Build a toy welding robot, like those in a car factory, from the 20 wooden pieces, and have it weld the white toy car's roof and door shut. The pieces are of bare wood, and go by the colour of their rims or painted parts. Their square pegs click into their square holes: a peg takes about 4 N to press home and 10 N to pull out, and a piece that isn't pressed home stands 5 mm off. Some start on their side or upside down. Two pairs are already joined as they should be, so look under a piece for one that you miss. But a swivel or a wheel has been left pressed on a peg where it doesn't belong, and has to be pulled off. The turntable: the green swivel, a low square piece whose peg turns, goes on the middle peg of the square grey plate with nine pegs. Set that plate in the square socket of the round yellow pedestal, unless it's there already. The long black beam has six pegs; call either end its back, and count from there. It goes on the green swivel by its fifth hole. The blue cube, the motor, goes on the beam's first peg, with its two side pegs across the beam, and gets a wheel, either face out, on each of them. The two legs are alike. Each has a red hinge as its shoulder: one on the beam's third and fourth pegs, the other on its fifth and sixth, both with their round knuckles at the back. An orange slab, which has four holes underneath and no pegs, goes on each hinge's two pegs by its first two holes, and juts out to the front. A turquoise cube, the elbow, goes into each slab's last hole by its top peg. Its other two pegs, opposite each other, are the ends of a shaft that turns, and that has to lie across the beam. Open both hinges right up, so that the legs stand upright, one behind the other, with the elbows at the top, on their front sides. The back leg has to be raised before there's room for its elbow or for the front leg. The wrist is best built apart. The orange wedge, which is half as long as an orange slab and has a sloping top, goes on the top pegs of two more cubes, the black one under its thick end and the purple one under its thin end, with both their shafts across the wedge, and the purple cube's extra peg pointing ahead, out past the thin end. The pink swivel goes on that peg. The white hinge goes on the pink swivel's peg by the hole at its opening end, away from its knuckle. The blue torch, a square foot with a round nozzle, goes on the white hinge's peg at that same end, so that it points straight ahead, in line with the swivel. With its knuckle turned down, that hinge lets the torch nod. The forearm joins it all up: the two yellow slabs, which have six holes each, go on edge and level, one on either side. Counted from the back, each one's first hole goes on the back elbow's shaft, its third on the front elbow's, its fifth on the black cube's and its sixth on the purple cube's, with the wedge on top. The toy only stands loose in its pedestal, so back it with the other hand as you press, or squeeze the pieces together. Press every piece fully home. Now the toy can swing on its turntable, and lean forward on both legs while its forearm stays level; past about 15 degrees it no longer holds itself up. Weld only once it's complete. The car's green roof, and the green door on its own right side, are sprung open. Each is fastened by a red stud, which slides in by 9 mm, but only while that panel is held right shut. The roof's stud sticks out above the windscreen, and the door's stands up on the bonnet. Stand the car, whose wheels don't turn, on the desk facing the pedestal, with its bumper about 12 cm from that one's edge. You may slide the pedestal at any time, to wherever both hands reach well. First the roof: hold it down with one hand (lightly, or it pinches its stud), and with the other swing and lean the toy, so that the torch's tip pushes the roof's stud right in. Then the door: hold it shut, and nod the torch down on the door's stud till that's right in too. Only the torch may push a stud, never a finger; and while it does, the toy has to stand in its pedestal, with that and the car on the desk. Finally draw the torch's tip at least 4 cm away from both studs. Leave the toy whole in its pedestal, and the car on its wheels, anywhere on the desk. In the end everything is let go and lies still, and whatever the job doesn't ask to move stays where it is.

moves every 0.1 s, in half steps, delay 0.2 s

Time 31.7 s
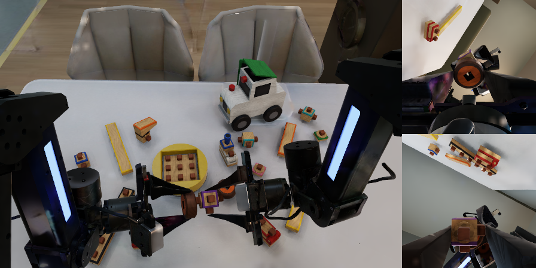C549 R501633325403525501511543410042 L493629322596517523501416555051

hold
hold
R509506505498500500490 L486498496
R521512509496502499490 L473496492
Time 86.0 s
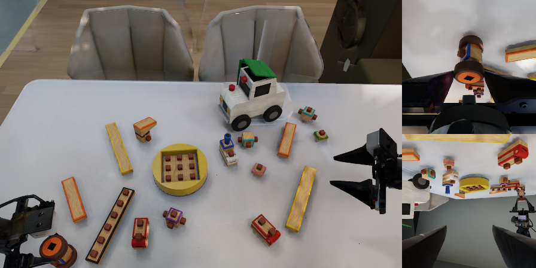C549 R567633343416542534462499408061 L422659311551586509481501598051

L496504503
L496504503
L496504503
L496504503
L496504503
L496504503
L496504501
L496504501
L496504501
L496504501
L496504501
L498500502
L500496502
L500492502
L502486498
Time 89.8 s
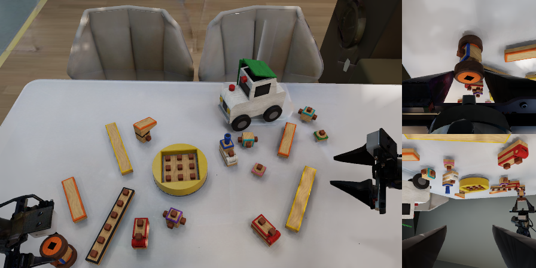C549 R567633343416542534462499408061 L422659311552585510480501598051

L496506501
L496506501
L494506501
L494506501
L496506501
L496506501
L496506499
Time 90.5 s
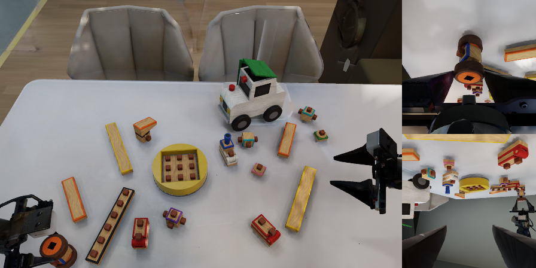C549 R567633343416542534462499408061 L422659311552585511479500598051

L496506499
L496506499
L496506499
L498500502
L500496500
L500492500
L498488500
L504488497
L509490491
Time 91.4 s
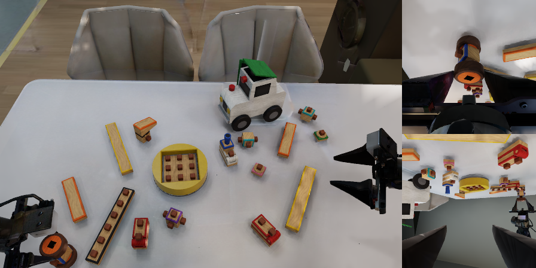C549 R567633343416542534462499408061 L421659312551586511481499598051

L509492491
L507492495
L504494497
L505494495
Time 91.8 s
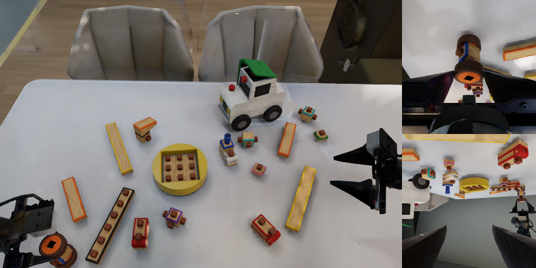C549 R567633343416542534462499408061 L422658312550586511481499598051

L505494495
L505494495
L504494497
L502496498
L502498498
hold
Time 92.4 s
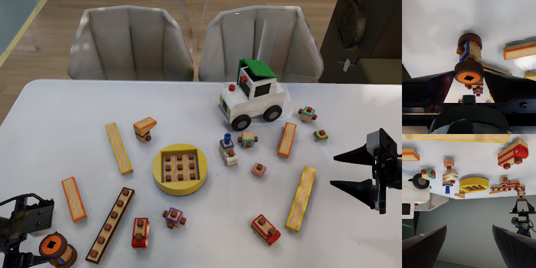C549 R567633343416542534462499408061 L422657311550586510480500598051

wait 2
L491500505
L483500508
L481500510
L489500505
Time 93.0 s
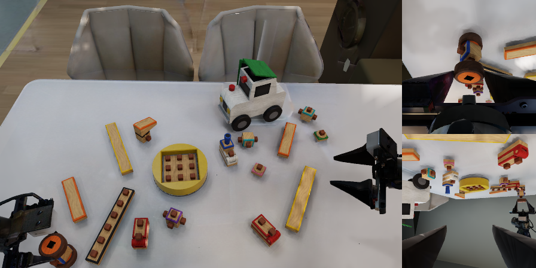C549 R567633343416542534462499408061 L422657311551586510480500598051

L492502503
L487502504
L483502506
L483502506
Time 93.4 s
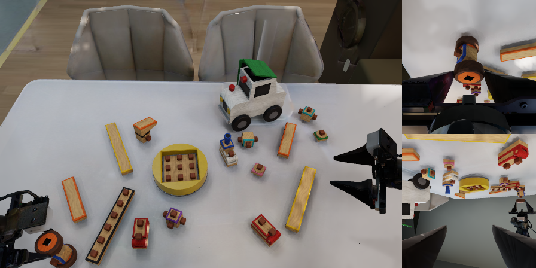C549 R567633343416542534462499408061 L420657313551585510480500598051

L490502503
L494502499
hold
hold
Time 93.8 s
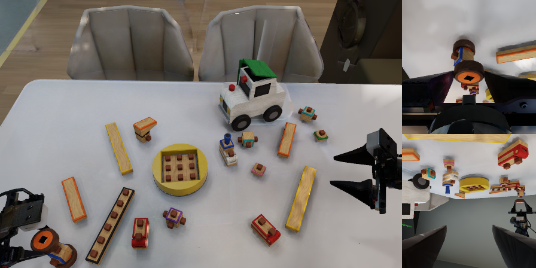C549 R567633343416542534462499408061 L417657314551585511480500598051

hold
hold
hold
hold
hold
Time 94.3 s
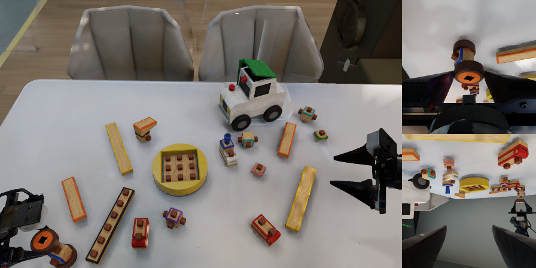C549 R567633343416542534462499408061 L417657314551585511480500598051

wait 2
L508500497
L517500494
L519498492
L512498500
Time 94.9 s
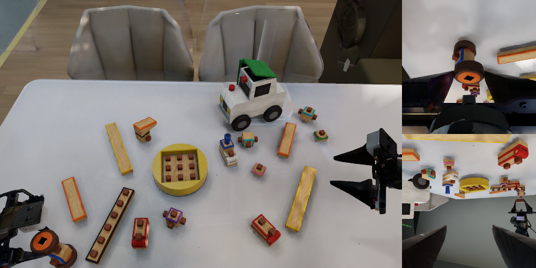C549 R567633343416542534462499408061 L417657313551585510480500598051

L510498499
L512500498
L516500498
L516498498
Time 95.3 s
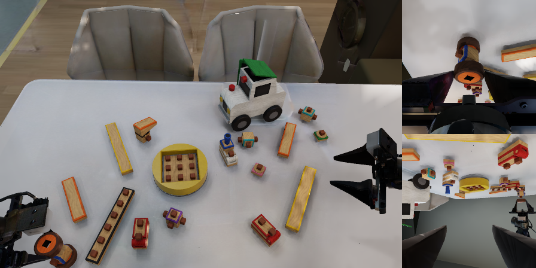C549 R567633343416542534462499408062 L420657312551586510481500598051

L510498501
L504498503
L503498504
L504498503
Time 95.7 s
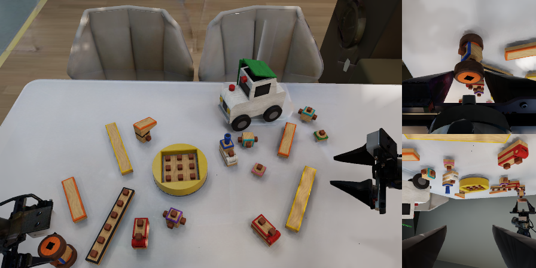C549 R567633343416542534462499408062 L422657311551586509481501598051

L504498503
L504498503
L501498504
L502498502
hold
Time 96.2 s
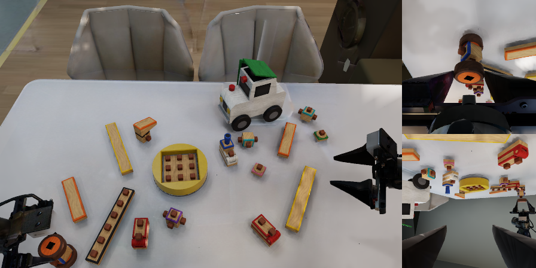C549 R567633343416542534462499408062 L422657311550586510480500598051

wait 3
L500502502500502498490
L499502504
L498504502
L498504500
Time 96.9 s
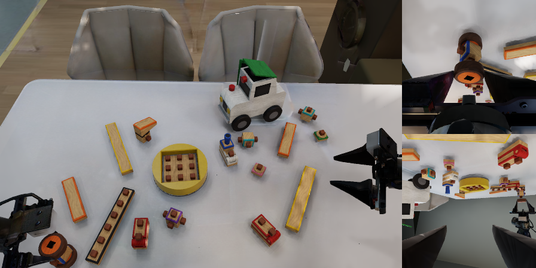C549 R567633343416542534462499408062 L422657312551585511480500598051

L498506502
L496510503
L496510501
L498510500
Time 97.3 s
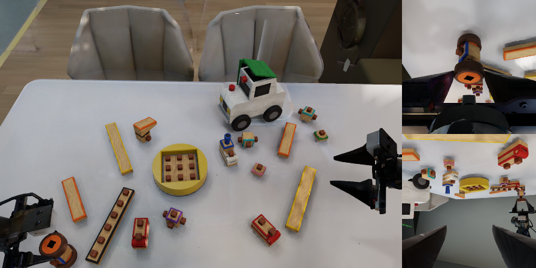C549 R567633343416542534462499408062 L422658312551585510481500598051

L498506502
L498506502
L496506499
L494506499
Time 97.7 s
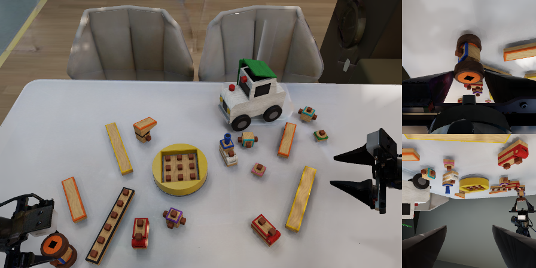C549 R567633343416542534462499408062 L422659312552585510480500598051

L494506499
L496506499
L496506499
L494506499
L494506499
L494506499
L494506499
L494506499
L494506499
L496502499
L498498500
L498492500
L498488500
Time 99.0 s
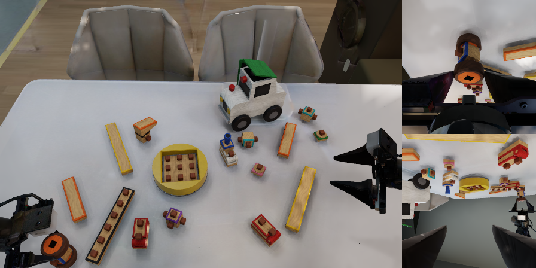C549 R567633343416542534462499408062 L422659312553584511480500598051

L504488497
L511490491
L509494491
L504496497
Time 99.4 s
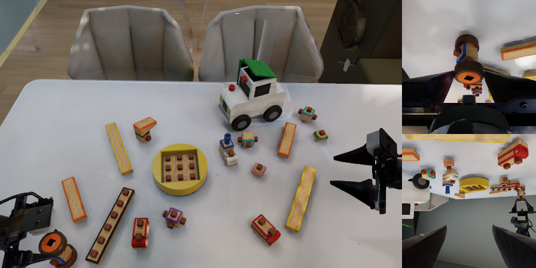C549 R567633343416542534462499408062 L421658313551585511481499598051

L504496497
L503496496
L503496496
L502496498
L502496498
hold
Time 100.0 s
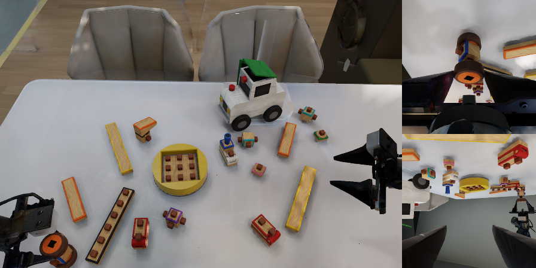C549 R567633343416542534462499408062 L422658312551585510481499598051

hold
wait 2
L501500496500498502490
L497502494
L494504499
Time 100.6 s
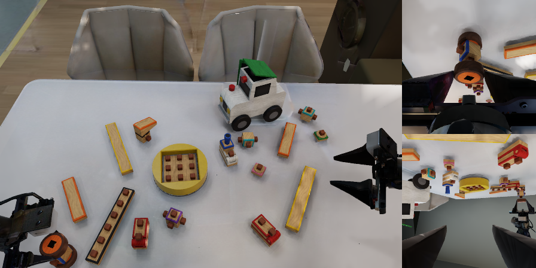C549 R567633343416542534462499408062 L422657311552585510481500598051

L494506503
L494510503
L491512505
L491512505
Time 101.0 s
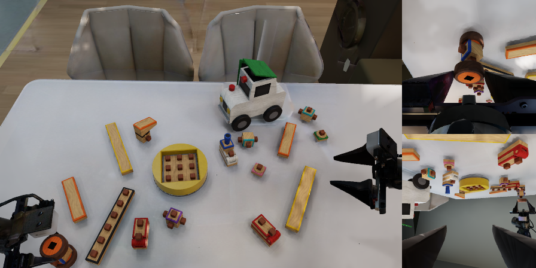C549 R567633343416542534462499408062 L423657311551585510480500598051

L494512503
L494508503
L494506503
L494506503
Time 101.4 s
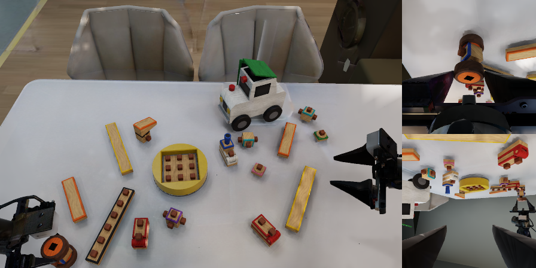C549 R567633343416542534462499408062 L422659311551585510480501598051

L494506503
L494506503
L494506503
L494506503
L494506503
L494504501
L494504501
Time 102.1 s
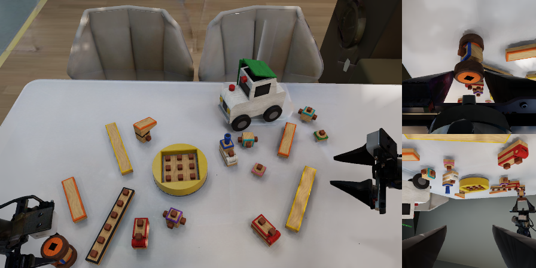C549 R567633343416542534462499408062 L422659311552585510479501598051

L494504501
L494504501
L494504501
L498500502
L500496502
L498492502
L498488502
L504488499
L513486496
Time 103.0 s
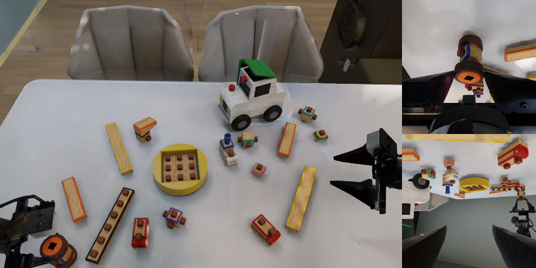C549 R567633343416542534462499408062 L421659311550586510481500598051

L513488494
L511490495
L510492497
L510492497
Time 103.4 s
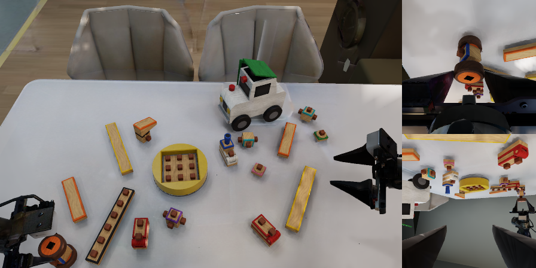C549 R567633343416542534462499408062 L421658311549587510481499598051

L510492497
L510492497
L508494497
L506496499
hold
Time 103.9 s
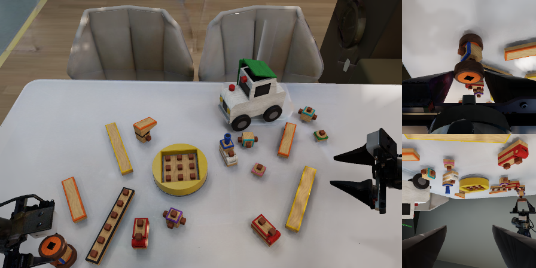C549 R567633343416542534462499408062 L422658311549586510481500598051

hold
hold
hold
L499500504
